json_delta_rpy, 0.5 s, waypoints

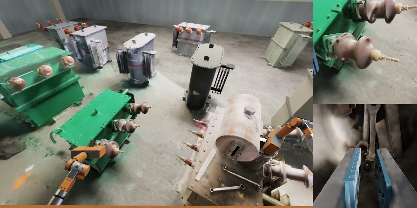R 496 -680 158, 2 3 -100, 73 -69 0, 12. L 522 387 163, 73 0 -69, 1 -100 0, 88. Base. Camera 59 1 969, 73 0 -68, 0 -100 0

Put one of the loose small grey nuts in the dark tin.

{"right": {"position": {"x": 1.1, "y": 1.4, "z": -14.2}, "rotation": {"roll": -1.0, "pitch": 1.0, "yaw": 0.0}, "grip": 0.31}, "left": {"rotation": {"roll": 0.1, "pitch": 0.0, "yaw": -0.1}}}
